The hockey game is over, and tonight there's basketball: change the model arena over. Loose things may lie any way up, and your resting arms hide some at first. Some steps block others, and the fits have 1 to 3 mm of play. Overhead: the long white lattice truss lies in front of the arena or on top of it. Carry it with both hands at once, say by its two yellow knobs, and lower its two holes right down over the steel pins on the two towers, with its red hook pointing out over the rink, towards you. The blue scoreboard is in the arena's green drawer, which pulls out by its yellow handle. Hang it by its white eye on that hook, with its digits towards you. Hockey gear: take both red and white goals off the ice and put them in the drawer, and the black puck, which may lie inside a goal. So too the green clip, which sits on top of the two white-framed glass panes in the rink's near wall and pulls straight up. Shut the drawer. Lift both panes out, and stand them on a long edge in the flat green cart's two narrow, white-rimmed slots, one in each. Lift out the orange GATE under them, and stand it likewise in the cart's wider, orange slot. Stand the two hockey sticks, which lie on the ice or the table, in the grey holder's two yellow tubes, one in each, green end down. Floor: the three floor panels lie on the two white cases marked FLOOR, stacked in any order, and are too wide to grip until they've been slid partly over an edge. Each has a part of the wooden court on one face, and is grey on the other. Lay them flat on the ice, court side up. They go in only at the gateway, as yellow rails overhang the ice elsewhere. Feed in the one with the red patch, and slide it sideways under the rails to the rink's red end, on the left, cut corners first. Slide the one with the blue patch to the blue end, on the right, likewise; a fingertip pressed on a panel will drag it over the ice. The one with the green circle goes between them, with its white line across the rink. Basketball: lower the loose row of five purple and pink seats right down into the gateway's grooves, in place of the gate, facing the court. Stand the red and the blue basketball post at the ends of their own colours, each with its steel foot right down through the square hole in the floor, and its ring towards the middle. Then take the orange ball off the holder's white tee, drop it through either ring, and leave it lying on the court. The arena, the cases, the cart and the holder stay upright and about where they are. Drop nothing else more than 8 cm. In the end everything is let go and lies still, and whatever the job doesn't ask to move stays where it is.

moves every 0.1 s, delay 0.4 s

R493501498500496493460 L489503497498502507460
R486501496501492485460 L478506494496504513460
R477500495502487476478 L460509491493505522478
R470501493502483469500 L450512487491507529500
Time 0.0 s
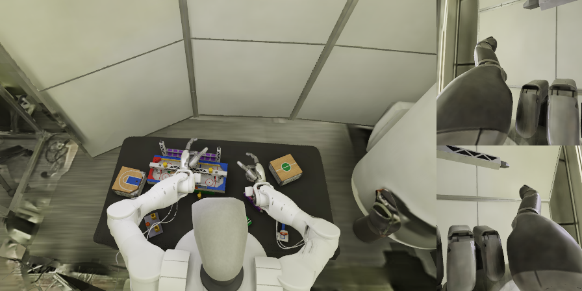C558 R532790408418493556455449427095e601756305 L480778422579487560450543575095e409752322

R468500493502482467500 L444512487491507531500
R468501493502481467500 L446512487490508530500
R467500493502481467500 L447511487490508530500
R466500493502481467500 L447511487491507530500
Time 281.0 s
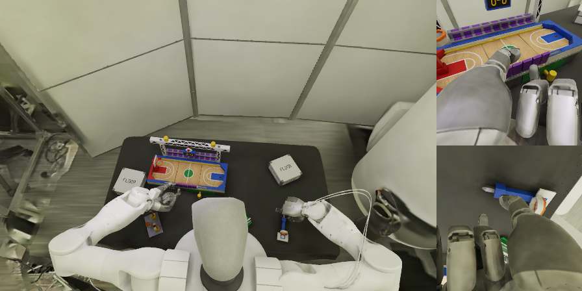C558 R585814346503599512576505436034e624718274 L453796372573503568546572448024e379729288

L540495493524526511500
L540495495524526511500
Re495487513 L539495498524526510500
Re493484516 L539495500524526509500
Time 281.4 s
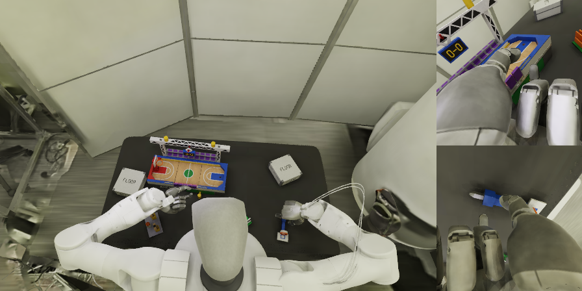C558 R585818343504600508582501443034e623714281 L468795367591503541514592463024e380732292

L539496500524526509500
L529497500517519507500e518493528
L518498500510513504500e513488521
Re496492509 L508498501505506502500
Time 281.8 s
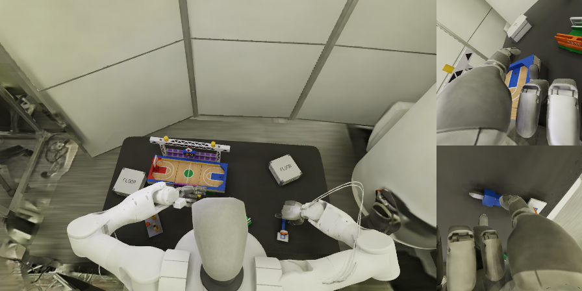C558 R585818343504600508582501442034e622711284 L486792366599513501487599504024e386736304

Re496492509 L503499500
hold
hold
hold
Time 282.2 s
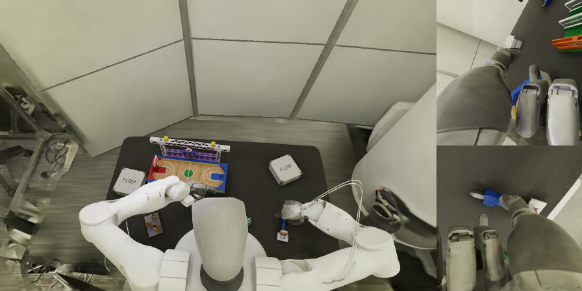C558 R585818343504600508582501442034e621710285 L497791367595524480482594529024e392734314

R500502500499493500500
R500503500498485500500
R500505500497475499500
R500507501496467498500e472493549
R500515501498479499500e474498544
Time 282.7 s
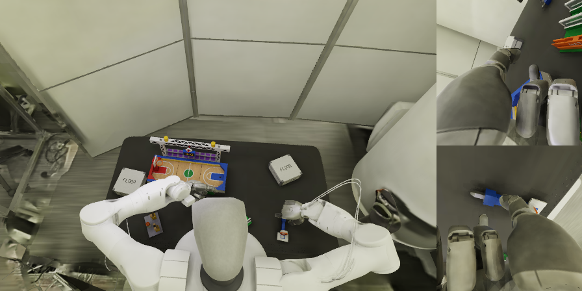C558 R585818343504600508583501444034e619708289 L497791367595524480482594530024e393734314

R500520501499493499500
R501515499
R500507500
R500502500
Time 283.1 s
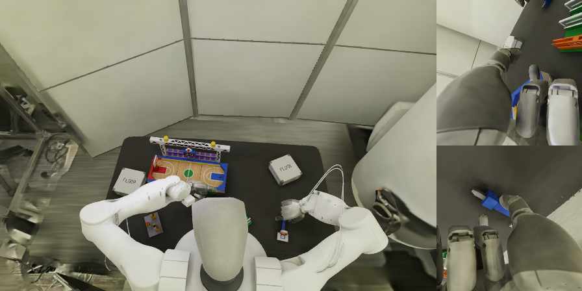C558 R585820344503600506597499477034e612707301 L497791367595524480482594530024e393734314

Re496498504
Re496497504
hold
hold
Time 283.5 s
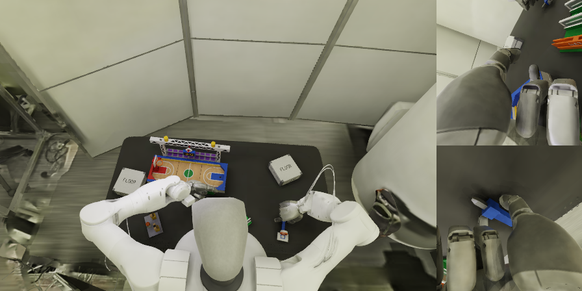C558 R585825344503600505598498480034e609709307 L497791367595524480482594530024e393734314

R500501500500500500490
R500502500500500500490
hold
hold
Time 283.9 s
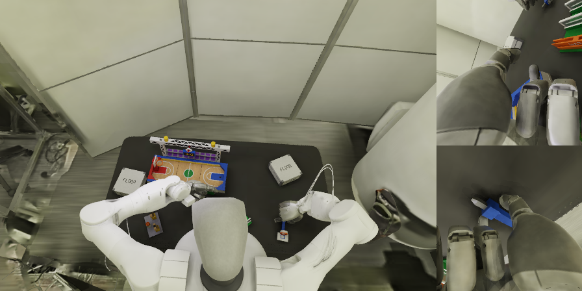C558 R585825344503600505598498480034e608709308 L497791367595524480482594530024e393734314

hold
hold
R500501500500500500475
R500500500500500500475
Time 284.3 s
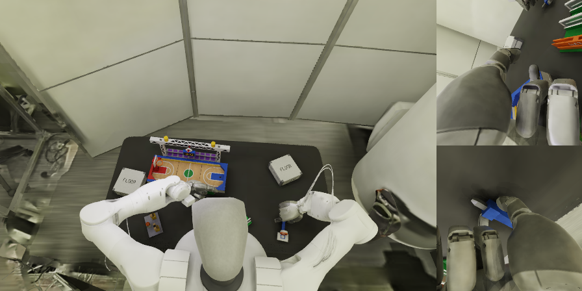C558 R585826344503600505598498480025e608709308 L497791367595524480482594530024e393734314

R500500500500500500486
R500500500500500500486
R501500500500500500486
hold
hold
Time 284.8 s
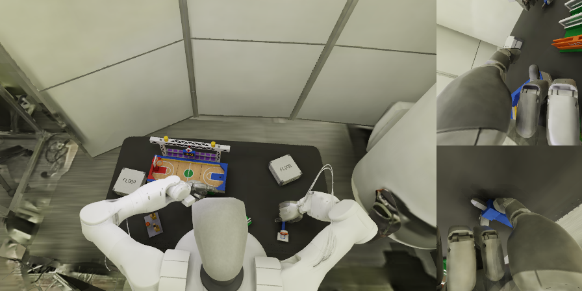C558 R585826344503600505598498480017e608709308 L497791367595524480482594530024e393734314

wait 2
R500493499 L500500501
R500486499
R499478503
R498472505 Le501490504
R481483524504501502490e487488510 Le502488505
R464496541508501504490e480501524
R452494537508501504490
R448488530507502504490
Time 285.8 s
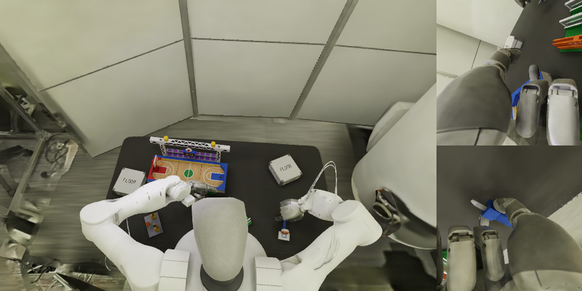C558 R585820344503600504598498481017e608705306 L497791367595525480482594530024e393734314

R446482525506503505490 Le502491503
R445480521505504505490 Le502489504
R444477519505505504490
R444476516505505503490
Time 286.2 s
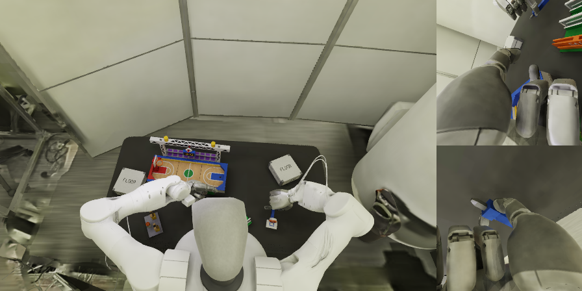C558 R568814358497599515597506478017e602702312 L497791367595525480482594530024e393731316

R445475515504506504490
R446474515504506504490
R447473515504506504490 Le502490504
R448472515503507504490 Le503489504
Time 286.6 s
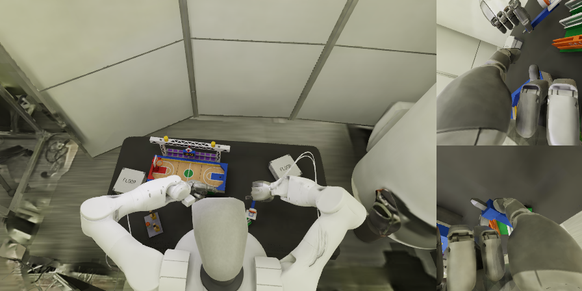C558 R544805366492597523595514473017e595698316 L497791367595525480482594530024e394728317

R463479510502505503490
R476486506502503502490
R489493503
R498498501
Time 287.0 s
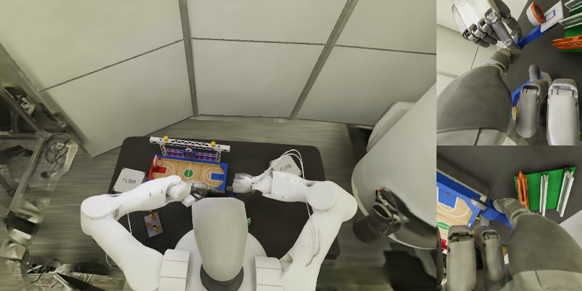C558 R521794372488595529591522465017e588694319 L497791367595524480482594530024e394727317

hold
hold
hold
L506501499500500499500
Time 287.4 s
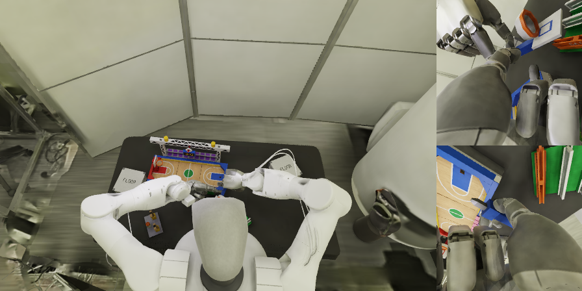C558 R512788374486594532589526462017e584693320 L497791367595524480482594530024e395726318

L513502498500501498500
L518504496
L520504495
L514503497
L506501499e506495506
Le503493504
